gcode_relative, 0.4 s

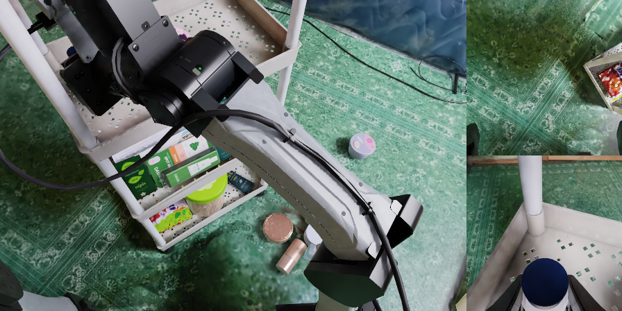R 309 155 599, 56 68 -48, 77 -64 -1, 29. L 269 395 489, 46 -1 -89, 2 -100 2, 98. Camera -35 -34 945, 49 -2 -87, -4 -100 0

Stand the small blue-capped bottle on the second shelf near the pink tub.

T1 G91 G1 X3.8 Y2.9 Z-11.0 A-0.7 B0.6 C-0.2 S25.9
T2 G91 G1 X0.0 Y0.0 Z0.0 A0.0 B0.0 C0.0 S98.2
